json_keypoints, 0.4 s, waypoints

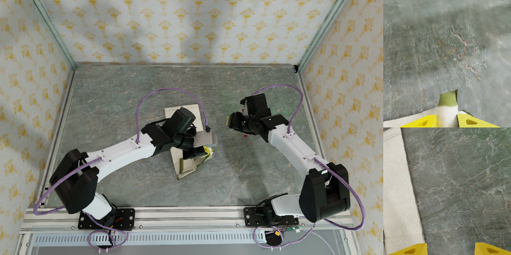R 332 -181 144, 49 29 -82, -8 -92 -37, 30. L 212 -60 173, 3 -75 -66, -100 -3 -2, 11. Camera -135 22 987, 47 -3 -88, -2 -100 3
{"right": {"points": [273.8, -215.0, 243.0, 334.6, -157.7, 153.4, 330.4, -203.7, 134.9]}, "left": {"points": [207.7, 29.7, 252.5, 196.2, -60.6, 172.8, 227.5, -59.8, 173.4]}}

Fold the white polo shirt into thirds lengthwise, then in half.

{"right": {"points": [273.6, -215.1, 243.1, 334.5, -157.6, 153.6, 330.3, -203.8, 135.0]}, "left": {"points": [261.3, 44.0, 292.0, 255.7, -50.2, 217.2, 275.7, -49.3, 217.2]}}
